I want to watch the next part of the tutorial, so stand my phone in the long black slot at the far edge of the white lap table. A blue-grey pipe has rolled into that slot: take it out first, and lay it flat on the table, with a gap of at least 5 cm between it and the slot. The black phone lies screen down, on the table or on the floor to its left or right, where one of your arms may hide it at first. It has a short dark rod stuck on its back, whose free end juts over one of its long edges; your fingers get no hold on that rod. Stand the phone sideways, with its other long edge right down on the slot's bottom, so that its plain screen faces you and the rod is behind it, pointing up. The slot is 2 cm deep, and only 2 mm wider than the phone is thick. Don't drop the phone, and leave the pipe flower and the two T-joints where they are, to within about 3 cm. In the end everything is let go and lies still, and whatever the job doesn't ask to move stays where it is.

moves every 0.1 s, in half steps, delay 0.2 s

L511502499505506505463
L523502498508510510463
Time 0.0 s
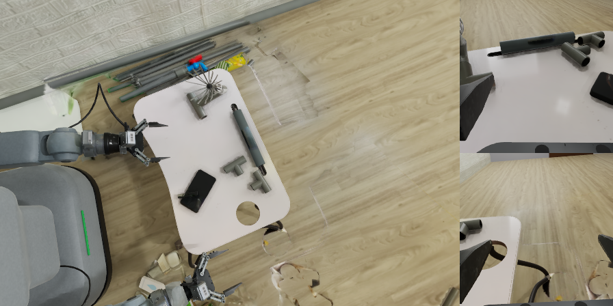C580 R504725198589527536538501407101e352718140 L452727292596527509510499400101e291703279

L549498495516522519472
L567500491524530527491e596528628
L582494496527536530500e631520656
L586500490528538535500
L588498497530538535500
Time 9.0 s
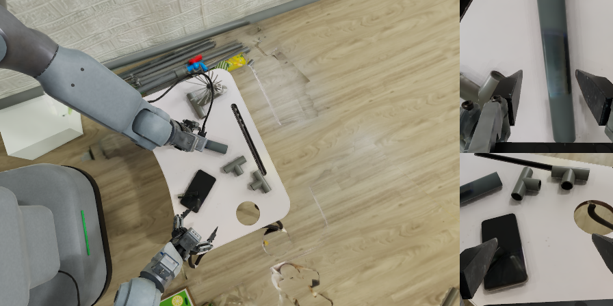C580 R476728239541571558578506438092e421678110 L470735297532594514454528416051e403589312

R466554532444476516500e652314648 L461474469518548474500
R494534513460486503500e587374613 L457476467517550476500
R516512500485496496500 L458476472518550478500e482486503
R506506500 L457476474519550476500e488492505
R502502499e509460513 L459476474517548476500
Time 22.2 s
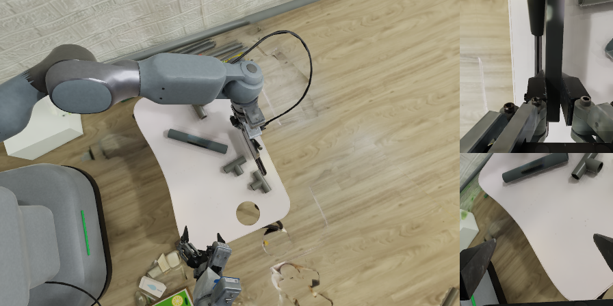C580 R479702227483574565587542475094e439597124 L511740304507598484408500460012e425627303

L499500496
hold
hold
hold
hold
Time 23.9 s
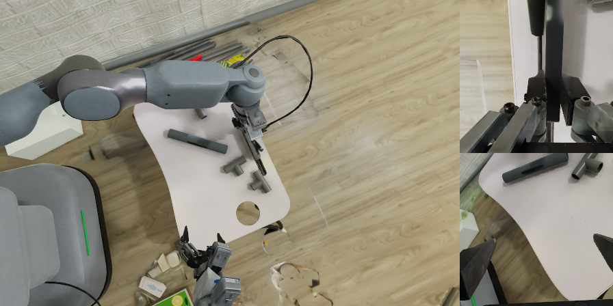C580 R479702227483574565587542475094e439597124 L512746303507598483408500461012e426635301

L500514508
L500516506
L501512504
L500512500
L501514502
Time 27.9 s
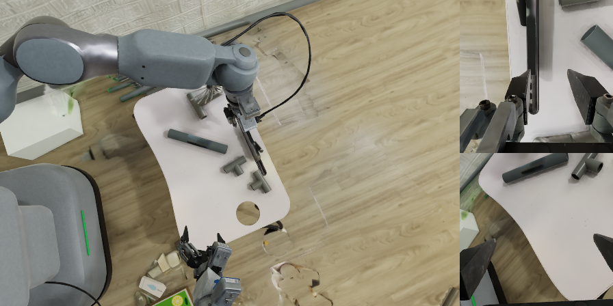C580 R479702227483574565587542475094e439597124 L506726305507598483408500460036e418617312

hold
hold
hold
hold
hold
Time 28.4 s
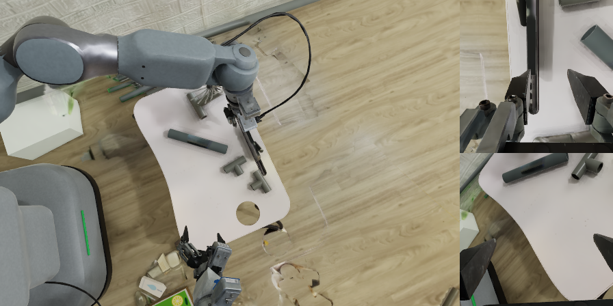C580 R479702227483574565587542475094e439597124 L506726305507598483408500460036e418617312

hold
hold
hold
hold
hold
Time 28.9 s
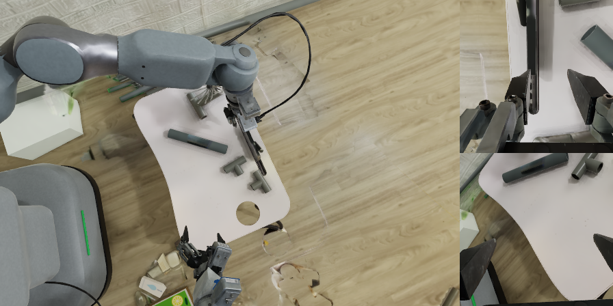C580 R479702227483574565587542475094e439597124 L506726305507598483408500460036e418617312

done
